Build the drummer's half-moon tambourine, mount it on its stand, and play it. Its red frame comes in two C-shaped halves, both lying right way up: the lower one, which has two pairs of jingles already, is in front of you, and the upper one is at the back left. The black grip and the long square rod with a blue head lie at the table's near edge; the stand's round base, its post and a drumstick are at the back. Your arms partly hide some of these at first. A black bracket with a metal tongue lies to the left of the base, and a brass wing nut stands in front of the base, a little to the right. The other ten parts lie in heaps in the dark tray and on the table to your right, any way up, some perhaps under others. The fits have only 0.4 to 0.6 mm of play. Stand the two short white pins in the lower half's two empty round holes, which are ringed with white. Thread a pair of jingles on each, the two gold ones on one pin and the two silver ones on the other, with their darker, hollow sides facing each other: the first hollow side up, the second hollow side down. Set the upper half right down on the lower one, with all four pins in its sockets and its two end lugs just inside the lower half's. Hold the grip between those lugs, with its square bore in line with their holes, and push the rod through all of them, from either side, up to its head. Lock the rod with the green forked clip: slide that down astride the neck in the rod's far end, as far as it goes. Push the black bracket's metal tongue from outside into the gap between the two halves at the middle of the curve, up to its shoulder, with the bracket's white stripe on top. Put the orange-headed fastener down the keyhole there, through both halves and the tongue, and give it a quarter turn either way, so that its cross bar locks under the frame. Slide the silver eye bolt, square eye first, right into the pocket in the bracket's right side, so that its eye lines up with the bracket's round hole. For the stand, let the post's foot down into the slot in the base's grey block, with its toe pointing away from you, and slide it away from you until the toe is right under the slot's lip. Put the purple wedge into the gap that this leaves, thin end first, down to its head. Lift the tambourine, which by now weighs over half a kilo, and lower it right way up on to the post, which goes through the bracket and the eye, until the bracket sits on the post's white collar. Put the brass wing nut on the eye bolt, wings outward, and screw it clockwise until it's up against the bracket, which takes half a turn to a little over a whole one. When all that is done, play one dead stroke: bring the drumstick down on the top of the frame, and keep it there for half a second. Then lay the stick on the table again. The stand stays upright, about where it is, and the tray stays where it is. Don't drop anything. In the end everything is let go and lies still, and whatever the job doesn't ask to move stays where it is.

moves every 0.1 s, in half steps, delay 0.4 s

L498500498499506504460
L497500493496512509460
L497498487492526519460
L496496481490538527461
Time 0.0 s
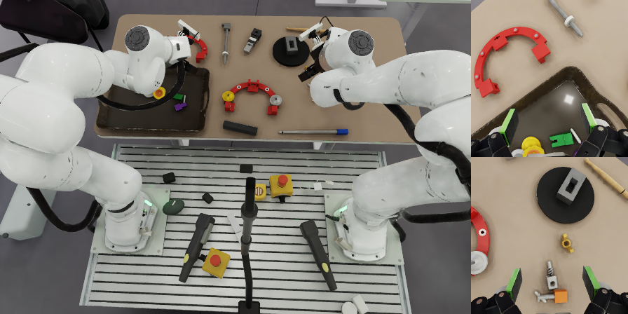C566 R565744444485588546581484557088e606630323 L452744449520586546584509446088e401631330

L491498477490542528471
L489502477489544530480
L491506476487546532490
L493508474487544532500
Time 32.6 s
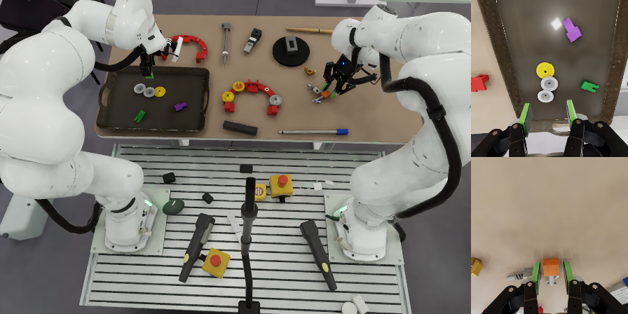C566 R584766433472594481554499416037e605633349 L425734434492600500496500400053e401632323

R500502502500502500463
R500502502500500500463
R500502502500500500466
R500500502500500500475
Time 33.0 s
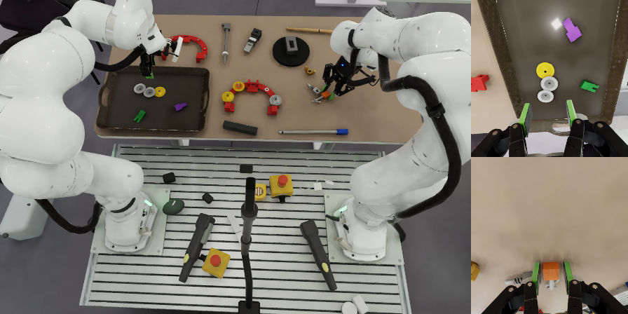C566 R584767433472594481554499416037e605634350 L425734434492600500496500400053e401632323

R500500502500500500478
R500500500500500500478
R500500500500500500478
hold
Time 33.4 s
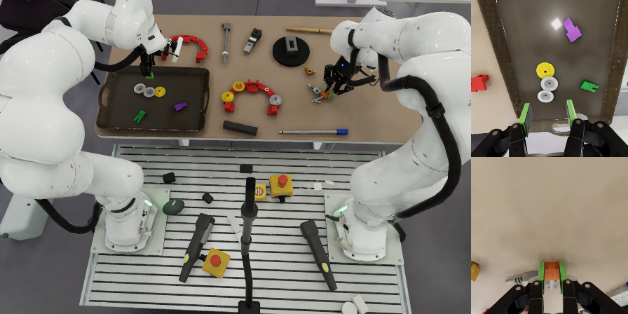C566 R584767433471594481554499416023e605634350 L425734434492600500496500400053e401632323

R500486500
R500472500
R521452488500502498490
R542442476501504496490
R574476459503508495490
R589512450504508493490
R570544460503506495490
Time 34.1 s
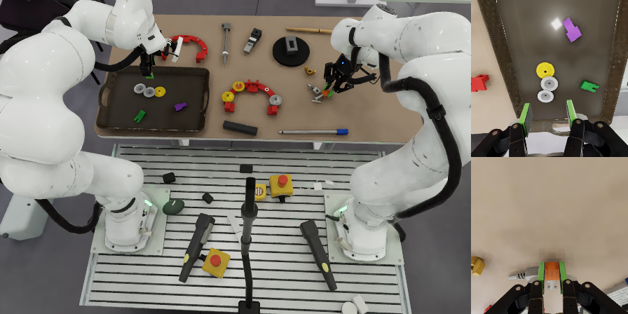C566 R584764434472594482553500416023e605633347 L425734434492600500496500400053e401632323

R539540480503502497490
R509526496
R502520498
R500508500
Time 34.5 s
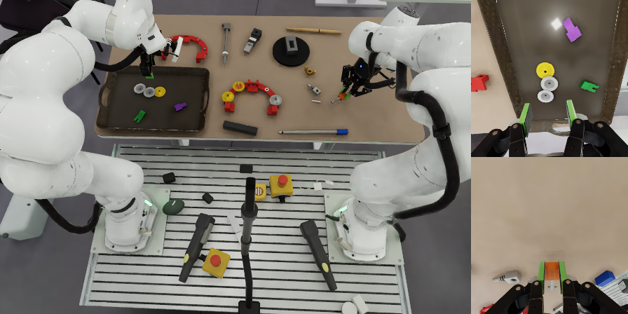C566 R599762426474596485549499413023e607631338 L425734434492600500496500400053e401632323

R498504500
hold
hold
hold
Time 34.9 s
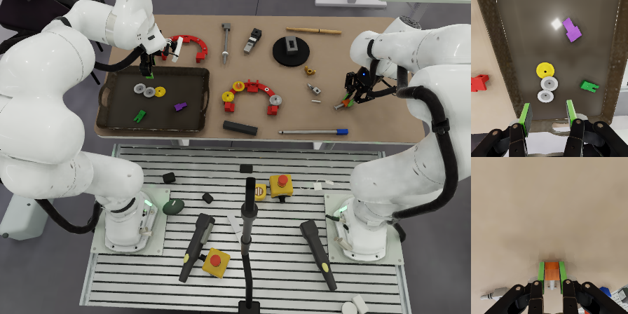C566 R602767424476596486548499412023e608631339 L425734434492600500496500400053e401632323

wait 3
R500500500500502500514
R500500500500502500508
R500500500500500500508
hold
hold
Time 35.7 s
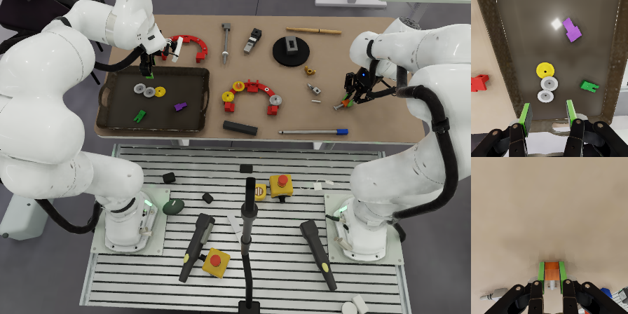C566 R602767424475596486548499412023e608631340 L425734434492600500496500400053e401632323

hold
hold
hold
R500486500
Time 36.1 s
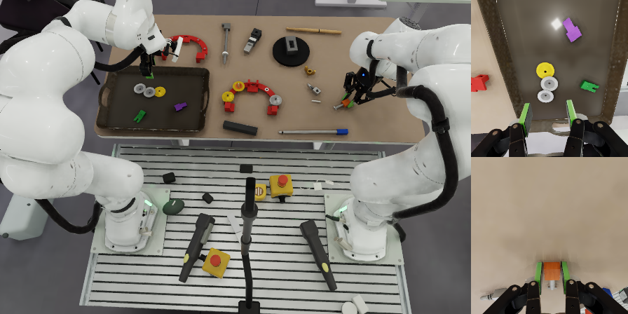C566 R602768424475596486548500412030e608631339 L425734434492600500496500400053e401632323

R500472500
R496458499498490500490
R495456497498478498490
R484470501497460497493
R478482499497448497500
R475490503497444497500
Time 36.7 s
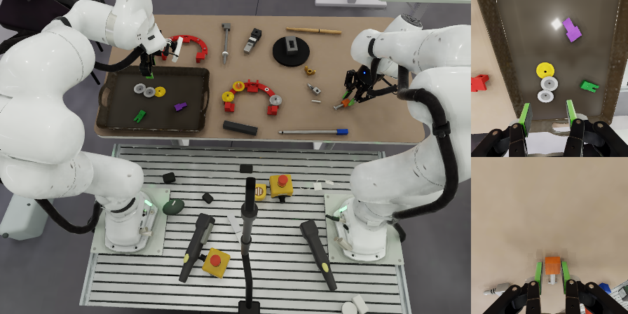C566 R602765425475596486548500412030e608631338 L425734434492600500496500400053e401632323

R481490504497444497500
R479488502497444497500
R477488503497444497500
R477490503497444497500
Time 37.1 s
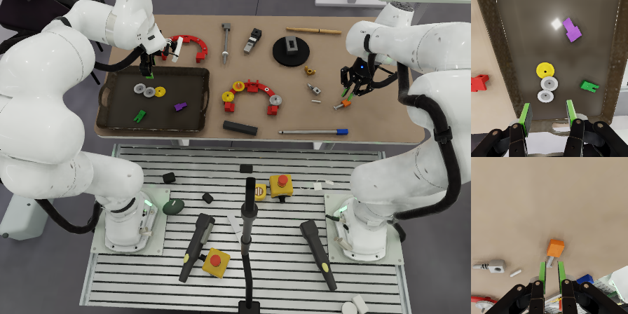C566 R598758424483596478574498433020e607631337 L425734434492600500496500400053e401632323

R477492503495444497500
R475496503493444496500
R471498502493444494500
R471498504493444494500
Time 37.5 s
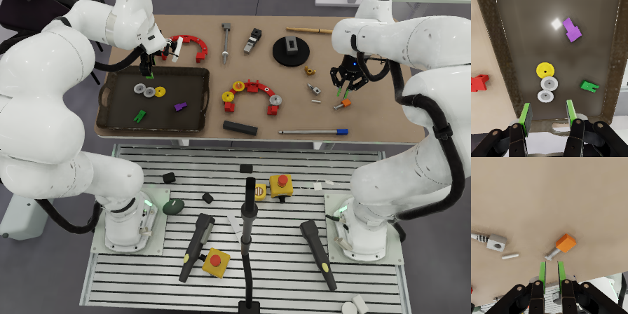C566 R594756424494596472594496466020e605631339 L425734434492600500496500400053e401632323

R472498504491444494500
R474500505489444496500
R472502504491444496500
R472502504491446494500
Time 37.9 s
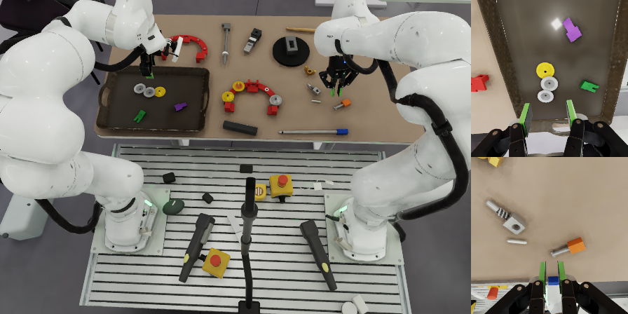C566 R588754425510595469599493509020e603632343 L425734434492600500496500400053e401632323

R475502503490446492500
R476508505488444489500
R478512506486446489500
R479512504486446489500
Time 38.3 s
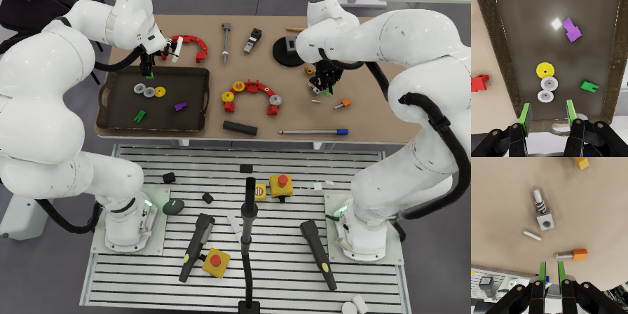C566 R582755425526592470586492550020e600633347 L425734434492600500496500400053e401632323

R478510506486446491500
R483510504490454492500
R485508503491460492500
R491506502493472494500
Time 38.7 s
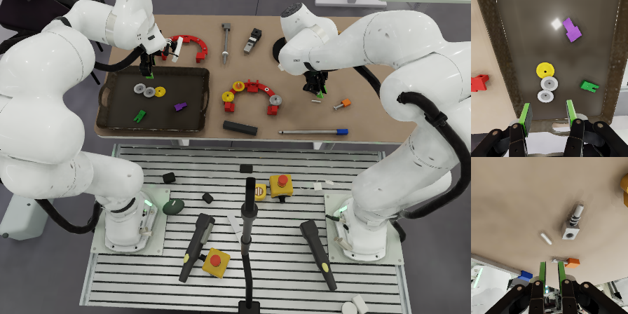C566 R576756426545587479553494585020e595635350 L425734434492600500496500400053e401632323

R494504501497484497500
R499502504498494500500
hold
hold
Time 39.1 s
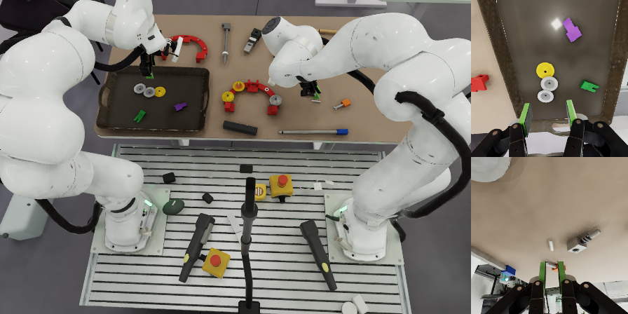C566 R572758426556582489522499598020e592636352 L425734434492600500496500400053e401632323

hold
hold
hold
hold
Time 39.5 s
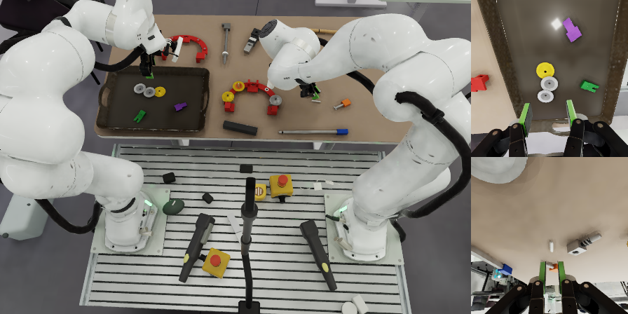C566 R572758427557582490517500599020e592636352 L425734434492600500496500400053e401632323

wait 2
R502512498
R504522499
R506528499
R506522501
R504516501
R504514501
R504512501
R504512499
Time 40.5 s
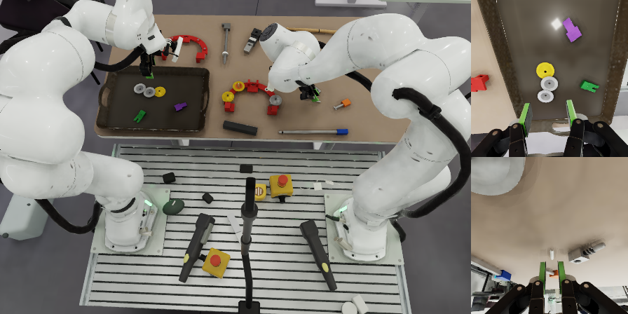C566 R572762427557582490517500599020e592637354 L425734434492600500496500400053e401632323

R504514499
R504512499
R504506501
R502500502
